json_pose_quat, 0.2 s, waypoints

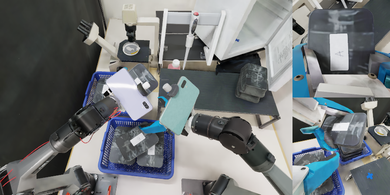R 206 6 350, 47 71 -52, 87 -47 15, 108. L 320 77 350, 76 -37 -53, -61 -69 -39, 119. Camera -81 7 915, 53 3 -85, 6 -100 0
{"right": {"position": [0.206, 0.006, 0.350], "rotation": [0.190, -0.730, -0.478, -0.449], "gripper": 0.108}, "left": {"position": [0.320, 0.077, 0.350], "rotation": [0.005, -0.782, 0.395, -0.483], "gripper": 0.119}}

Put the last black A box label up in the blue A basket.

{"right": {"position": [0.211, 0.004, 0.344], "rotation": [0.176, -0.732, -0.486, -0.445], "gripper": 0.109}, "left": {"position": [0.323, 0.080, 0.351], "rotation": [0.019, -0.778, 0.401, -0.483], "gripper": 0.101}}
